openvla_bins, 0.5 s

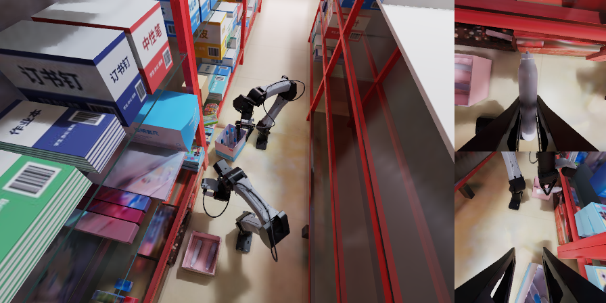R 80 -66 1128, -18 98 4, -98 -17 -8, 43. L -55 214 1031, -42 51 76, 10 -80 59, 23. Camera 1130, 0 -59 -80

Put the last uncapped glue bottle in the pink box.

127 105 145 139 174 159 125 105 164 111 130 99 63 48
